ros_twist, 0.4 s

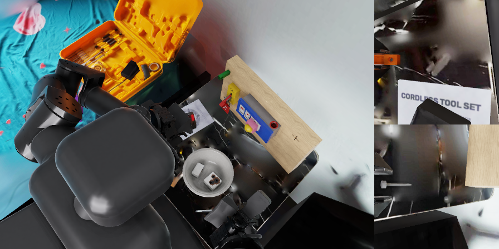R 329 -183 37, 64 0 -77, 0 -100 0, 29. L 275 152 18, -2 -17 -99, 99 -12 0, 13. Camera 33 -205 1086, 30 34 -89, 75 -66 0

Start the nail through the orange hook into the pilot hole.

right_twist: {linear: {x: 0.012, y: 0.002, z: -0.026}, angular: {x: 0.00, y: 0.00, z: 0.00}}
right_gripper: {position: 0.028}
left_twist: {linear: {x: 0.000, y: 0.000, z: 0.000}, angular: {x: 0.00, y: 0.00, z: 0.00}}
left_gripper: {position: 0.000}
